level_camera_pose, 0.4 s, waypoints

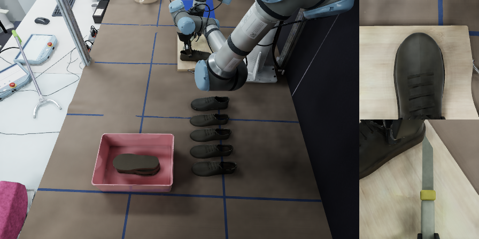R 87 974 1336, -12 96 -23, -87 1 49, 17. L 61 970 1162, 26 96 0, 0 0 -100, 47. Camera 1031, 0 82 57, 100 1 0
R522744584488596477413501549017 L515743540526596500500500400047

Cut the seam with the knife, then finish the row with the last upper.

R521746577488597477413501549000 L515743540526596500500500400007
